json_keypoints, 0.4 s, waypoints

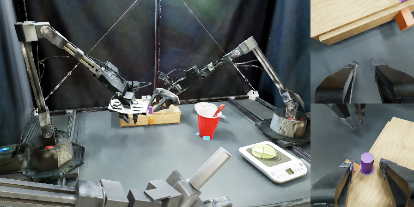R 226 72 78, -42 84 -35, 90 45 0, 33. L 159 171 60, 52 -23 -82, -40 -92 0, 14. Camera -745 287 525, 90 -21 -39, -23 -97 1
{"right": {"points": [276.4, -28.9, 119.8, 202.5, 60.0, 78.3, 250.0, 83.6, 78.2]}, "left": {"points": [95.8, 198.4, 158.0, 151.9, 155.5, 59.5, 165.7, 186.9, 59.7]}}

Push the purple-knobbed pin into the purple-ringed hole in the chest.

{"right": {"points": [285.0, -47.5, 145.3, 210.9, 41.7, 104.3, 258.8, 65.5, 104.3]}, "left": {"points": [96.2, 199.4, 157.8, 152.2, 155.4, 59.6, 166.5, 187.7, 59.6]}}
